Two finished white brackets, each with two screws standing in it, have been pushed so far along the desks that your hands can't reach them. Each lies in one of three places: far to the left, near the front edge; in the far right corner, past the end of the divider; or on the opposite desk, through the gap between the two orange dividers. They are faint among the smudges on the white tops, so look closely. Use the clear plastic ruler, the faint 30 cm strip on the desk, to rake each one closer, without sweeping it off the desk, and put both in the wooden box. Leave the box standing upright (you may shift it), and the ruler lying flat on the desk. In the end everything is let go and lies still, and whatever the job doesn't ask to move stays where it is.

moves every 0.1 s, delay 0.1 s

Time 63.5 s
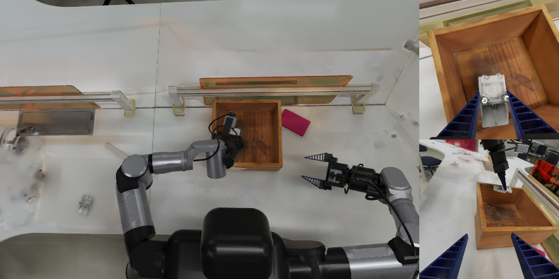C576 R568794289410534526518476595071e618723222 L507810326527581551593491465045e426740277

L531516501500516500490
L527518502500515500490
L526519501500515500490
L525520503500515500490
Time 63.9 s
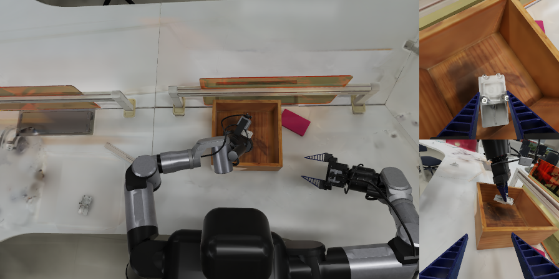C576 R568794289410534526518476595071e618723222 L519818325539582543582490444045e433744276

L525522503500514500490
L521525504500513500490
L518526503500512499490
L510529504500506500490
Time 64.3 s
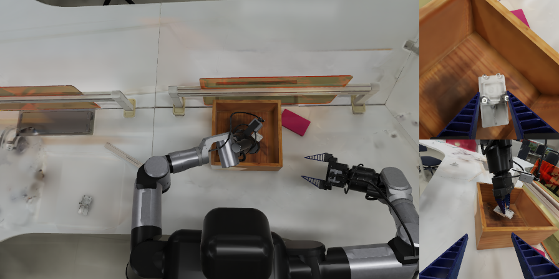C576 R568794289410534526518476595071e618723222 L529827325548581534568490428045e441747275

L505530502
L502521501
L500514501
L500511501
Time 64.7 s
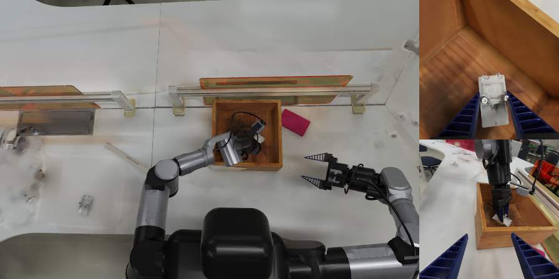C576 R568794289410534526518476595071e618723222 L531836326548581533568490427045e447751273

L500513499
L500513500
L500508500
L500507501
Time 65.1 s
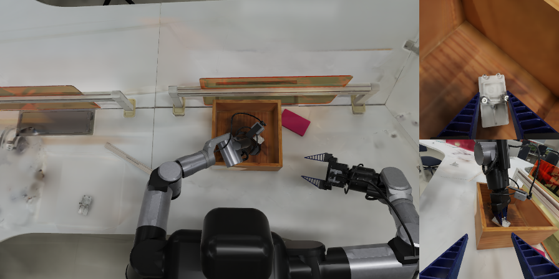C576 R568794289410534526518476595071e618723222 L531840326548582533568490427045e448753272

L501507501
L500508500
L500507500
L500508500
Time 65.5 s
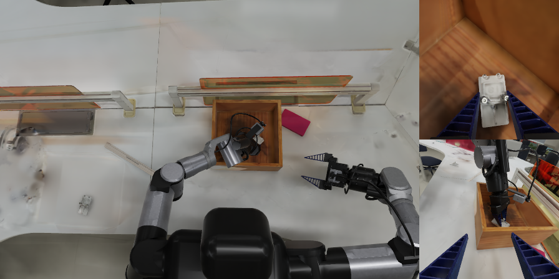C576 R568794289410534526518476595071e618723222 L531843326548582533568490427045e450755271

L500508500
L500506500
L500502500500500500517
L500501500500500500517
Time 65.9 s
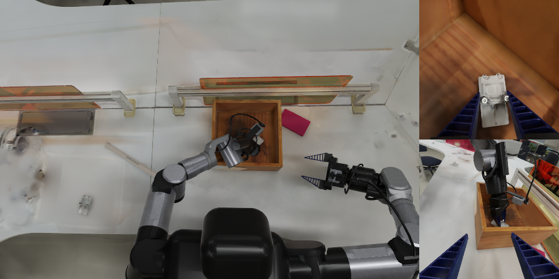C576 R568794289410534526518476595071e618723222 L531845326548581533568490427046e451756270

L500501500500500500515
hold
hold
hold
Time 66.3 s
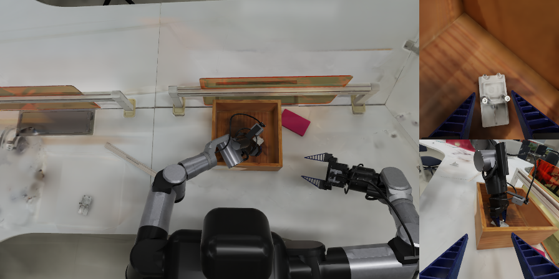C576 R568794289410534526518476595071e618723222 L531846326548581533568490427061e451755270

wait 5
L500485500
L500470500
L502452501
L504445500
L492457498502500500500
